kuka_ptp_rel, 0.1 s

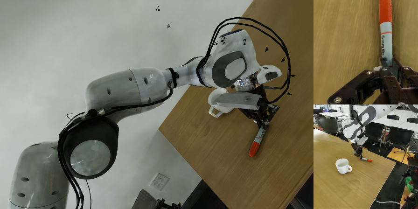R joints -11 64 -4 -68 0 110 -9, 617 -161 18, -39 4 -92, 10 100 1, 14. Camera 337 -498 605, 28 85 -44, 45 -52 -73

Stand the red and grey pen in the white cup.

PTP_REL {A1 0.00, A2 -0.29, A3 -0.01, A4 -0.21, A5 -0.01, A6 -0.06, A7 -0.01}
GRIP(0.3)
